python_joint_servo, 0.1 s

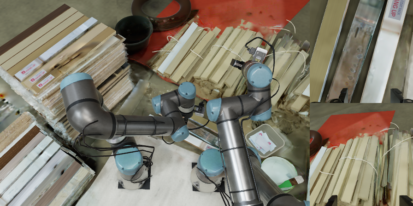R joints -78 -41 -123 -62 75 -152, 344 -317 446, 70 -12 -70, -32 -94 -15, 88. L joints 23 -104 138 -126 -90 217, 250 -72 100, 1 -2 -100, -97 24 -1, 64. Camera -472 22 1418, 54 4 -84, 4 -100 -2
right.servo_j([-1.366, -0.722, -2.145, -1.082, 1.307, -2.656])
right.gripper.move(0.088)
left.servo_j([0.394, -1.811, 2.417, -2.203, -1.572, 3.782])
left.gripper.move(0.064)

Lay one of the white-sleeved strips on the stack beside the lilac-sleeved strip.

left.servo_j([0.305, -1.786, 2.498, -2.285, -1.567, 3.944])
